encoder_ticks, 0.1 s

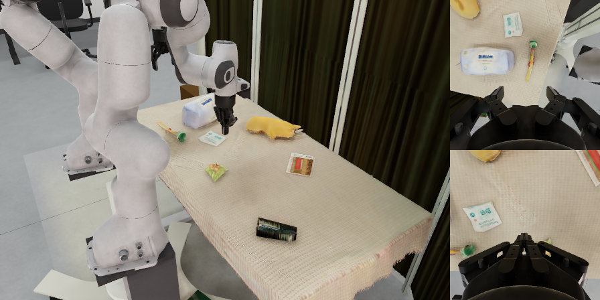R joints 20 9 15 -136 -3 146 -14, 420 44 120, 1 2 -100, 10 -99 -2, 2. L joints 13 -38 7 -155 5 117 45, 317 371 284, 0 0 -100, -96 -29 0, 85. Camera -134 -1005 777, 40 75 -53, 88 -47 0
2271,2153,2221,502,2013,3710,1888,2,2199,1619,2130,286,2105,3382,2554,85

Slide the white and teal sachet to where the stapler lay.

2331,2312,2237,709,1936,3635,1889,0,2199,1619,2130,286,2105,3382,2554,85
